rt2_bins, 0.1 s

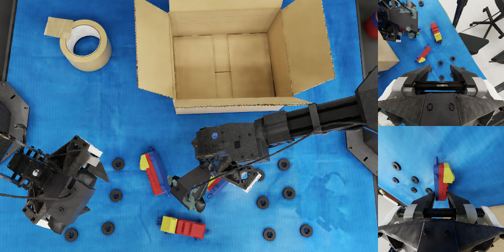R -86 -103 31, -9 -34 -94, 64 70 -31, 29. L -155 173 152, -26 -47 -84, -85 52 -3, 52. Camera -162 14 789, 21 -2 -98, 2 -100 2

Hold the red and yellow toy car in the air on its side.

0 123 136 146 134 124 136 180 127 119 128 101 122 115 30
